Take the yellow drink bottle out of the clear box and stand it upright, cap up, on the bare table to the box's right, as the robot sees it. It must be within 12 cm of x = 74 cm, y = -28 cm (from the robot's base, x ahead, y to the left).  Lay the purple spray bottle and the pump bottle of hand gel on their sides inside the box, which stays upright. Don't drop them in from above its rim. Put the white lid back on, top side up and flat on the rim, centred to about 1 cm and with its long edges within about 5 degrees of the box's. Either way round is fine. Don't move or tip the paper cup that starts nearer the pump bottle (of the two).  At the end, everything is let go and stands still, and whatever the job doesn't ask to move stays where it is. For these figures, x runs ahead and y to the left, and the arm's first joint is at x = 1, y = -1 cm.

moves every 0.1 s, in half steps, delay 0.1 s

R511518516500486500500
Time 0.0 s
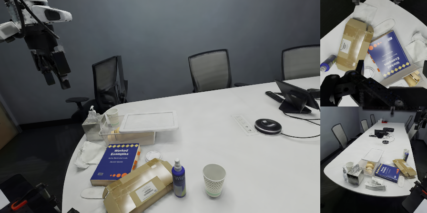C528 R418541369497600497418499558088e355458272

R524536535502470501500
R543564561502448501491
R558586580502432501491
R569600592500422500489
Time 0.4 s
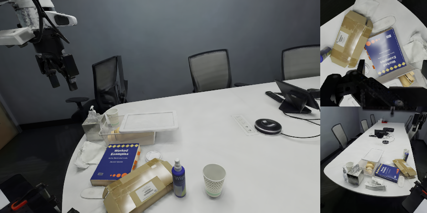C528 R421546374498600499411498545082e359456276

R575604598500418500495
R578604602500416500490
R578604602500414500495
R578602602501414498490
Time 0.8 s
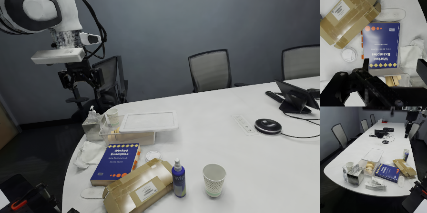C528 R430561388498600500400498506071e371453292

R577602604501414498495
R574602607502416501491
R572602608504416501495
R574604609503416503490
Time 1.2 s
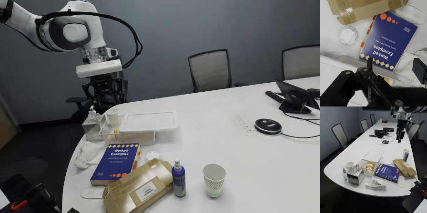C528 R441575401499600499407499463061e382456312

R574604609504416501495
R576606607504416501494
R576606609504416501500
R576606609505416504500
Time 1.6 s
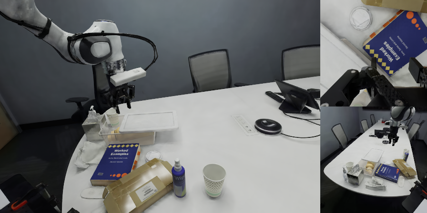C528 R450590415499600500431499428052e392465330

R575608611505416504500
R573608611505418504500
R574610609505418504500
R563612595503428503500
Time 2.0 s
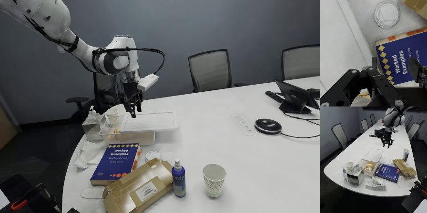C528 R460604430498600501466501406052e403479344

R554614579501440503500
R537602552499458502500
R523590533497474503500
R511556516497484503500
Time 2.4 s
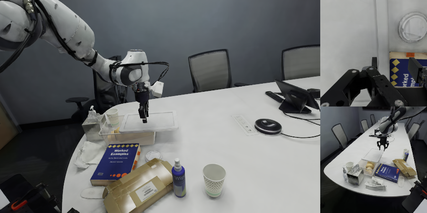C528 R467620440497600503493503400052e411495352

R506528508497490501500
R503508503497494501500
hold
R499500496
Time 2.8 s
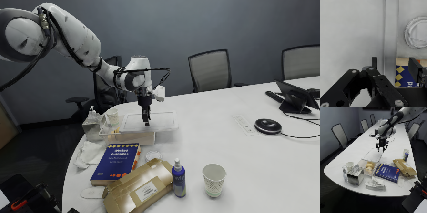C528 R469625443497600503497503400052e413501355

R496502492497496503500
R497504491
R498504493
R499504496
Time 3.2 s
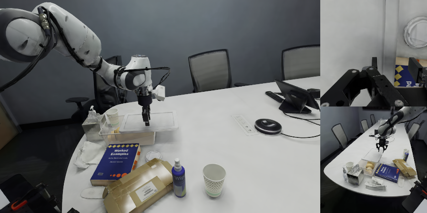C528 R468625442497600502498502400052e413501354

hold
hold
hold
hold
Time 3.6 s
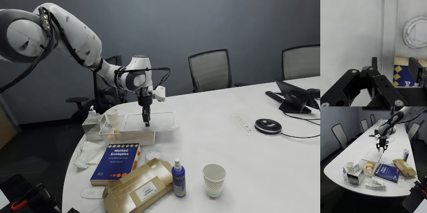C528 R468626442496600502498502400052e414501354

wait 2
R501516503
R500534506500498500500
R500548506
R499554508
R503548509
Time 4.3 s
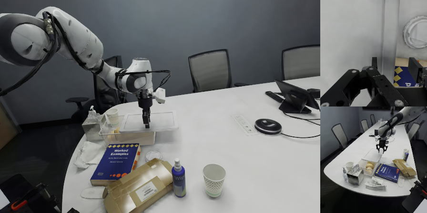C528 R468630442495600501499501400052e414504355

R504540512
R505532510
R504528508506500496500
R504518508506500496500
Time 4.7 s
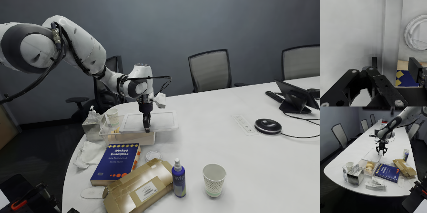C528 R467636441494600500499500400052e415508357

R504512508506500496500
R504508508505500497460
R504508508505500497460
R503510505503500497460
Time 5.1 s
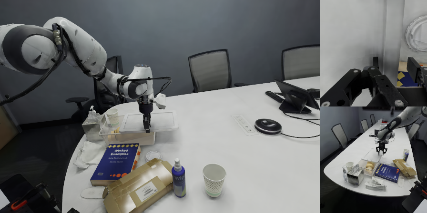C528 R467636442495600500499500400043e415508357

R504512501503500497461
R503512499503500499470
R500512500503500499474
R499496497503500499474
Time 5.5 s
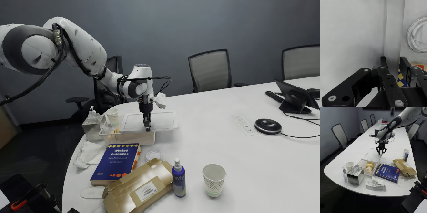C528 R468636442495600501500501400026e415508357

R499478496503500499474
R488462479503500497490
R479444461
R459440427502502494490
R442438396503502492490
R424448367501502492490
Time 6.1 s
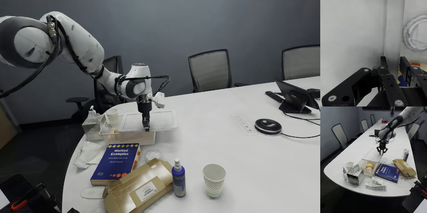C528 R466633439497600502500502400026e414502355

R410456344501504490490
R405460329501506490490
R404462325501508490490
R405460323502508488490
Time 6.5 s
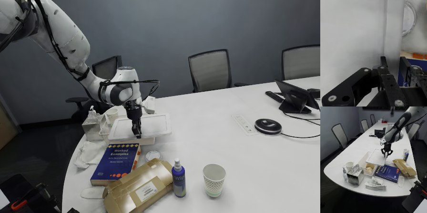C528 R456632422500600502501502400026e410488348

R408458326502508488490
R414464341502508488490
R417468355502508488490
R433490391503508491490
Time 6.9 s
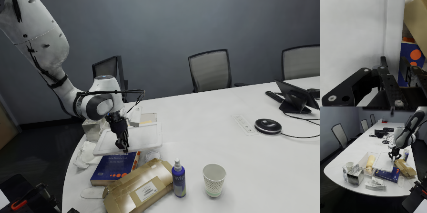C528 R444633399504600502501502400026e405477341

R448512422505506491490
R469540460504506493490
R489562490504506495490
R501568509504506495490
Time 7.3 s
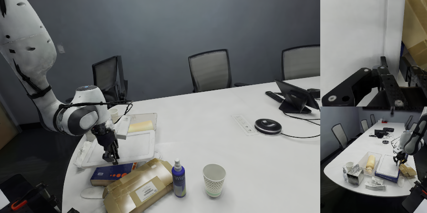C528 R435637387506600502501502400026e402475340

R510568516504506495490
R515550518504506495490
R518534516504506495490
R518512516504506495490
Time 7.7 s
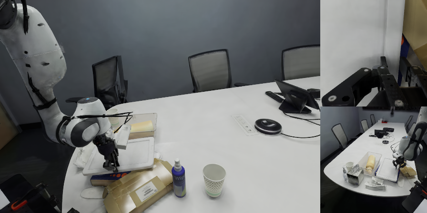C528 R433648387506600502500502400026e404482347

R518498515504506495490
R517490512502506494516
R515490511502506494516
R514490509501506496516
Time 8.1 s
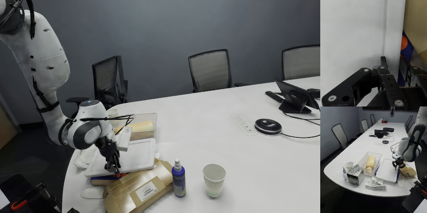C528 R434650387507600502500502400029e405485349

R512490508501506496509
R511490506
R508492503
R502494501
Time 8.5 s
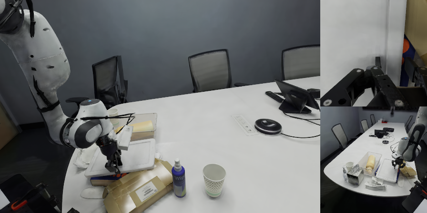C528 R436649388508600503498503400042e404485349

R500494500
R499496497
R499496497
R499496497
R499496497
R498496499
R499496497
R499496497
R497498497
R497498495
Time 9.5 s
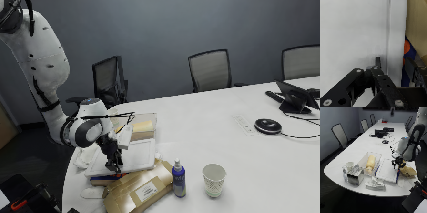C528 R436649389509600503498503400042e404485349

R497498495
hold
hold
hold
hold
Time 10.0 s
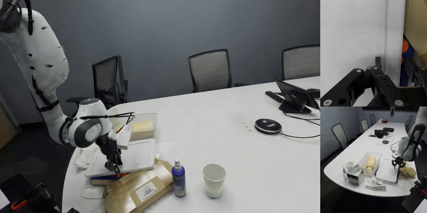C528 R436648388509600503498503400042e404484348

hold
R499482502
R499462504
R486438529501496503500
R474420553501492504500
R453418592499484508506
R440422623501480511506
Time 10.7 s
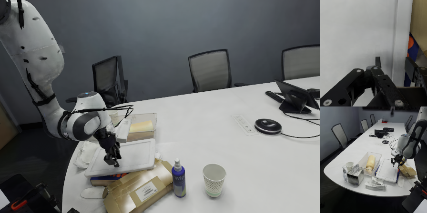C528 R434641394508600505500505400043e402479345

R434438649500476513508
R433454659500474513500
R433470665500472513507
R433482670499472515500
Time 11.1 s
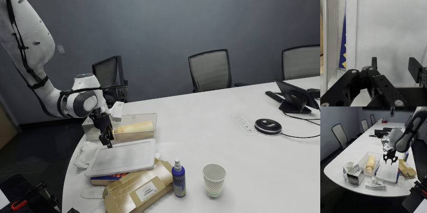C528 R424629414504600507511507401052e399476343

R431500675501472517500
R428516680501474517500
R436544662501478517500
R440568642501480517500
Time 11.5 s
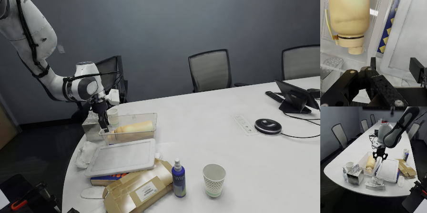C528 R414623437499600509525509404055e398480348

R456586601499486515500
R469596568498492512500
R480580540497496509500
R487556527497498508500
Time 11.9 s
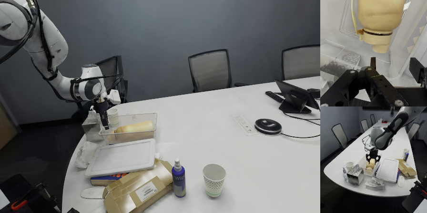C528 R408631450494599509531510405055e400490356

R489534522498498506500
R490522518
R489518513
R488520511
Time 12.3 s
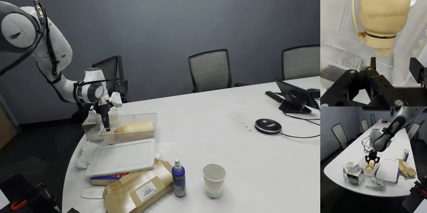C528 R409634452493599509531511405055e401494358

R487520508
R489518507
R494512504
R499504502
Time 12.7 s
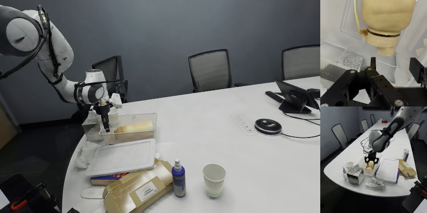C528 R407636453492599508531510406055e401496359

hold
R503496497
R503496497
R502496494
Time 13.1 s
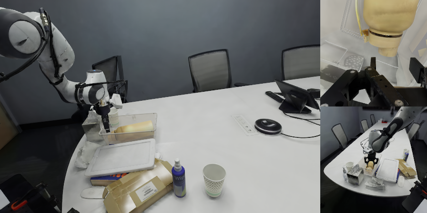C528 R407637454491599508531511406055e401497360

R502496494
R501496496
R501496496
R499496496
R499496496
R497498503490502499500
R494498513480504498500
R492500525470508496500
R489506539462512494500
R490526543464514494500
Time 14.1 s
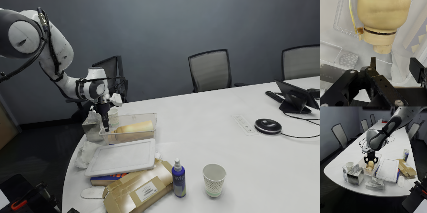C528 R406635453492600497531499405055e399498362

R492544544466514495500
R498570533474512496500
R503588524482510496500
R504604512491508497500
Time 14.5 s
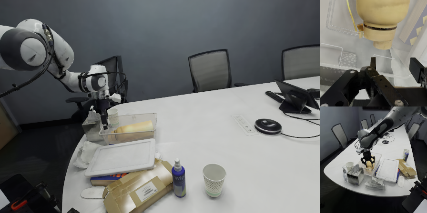C528 R404636455493598480528482406055e394508368

R505610504495508496500
R506598500499508497500
R506586502501506496500
R500500500500500500500
